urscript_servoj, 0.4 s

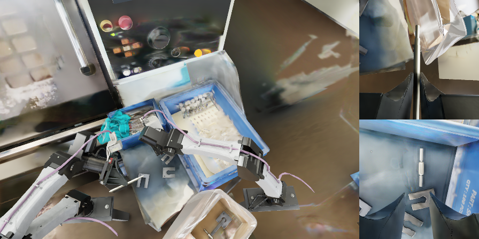R joints 69 129 113 -45 20 32, 234 77 193, 49 30 -82, 52 -85 0, 32. L joints -25 53 40 -52 64 7, 68 201 283, -21 -89 -39, -63 -18 76, 9. Camera -96 4 1068, 46 -2 -89, -6 -100 0
servoj([1.1960, 2.2470, 1.9784, -0.7877, 0.3494, 0.5499]) # right
rq_move(162) # right
servoj([-0.4331, 0.9233, 0.7008, -0.9093, 1.1236, 0.1253]) # left
rq_move(230) # left

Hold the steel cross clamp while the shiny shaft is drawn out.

servoj([1.1930, 2.2586, 1.9620, -0.7722, 0.3440, 0.5433]) # right
rq_move(160) # right
rq_move(255) # left
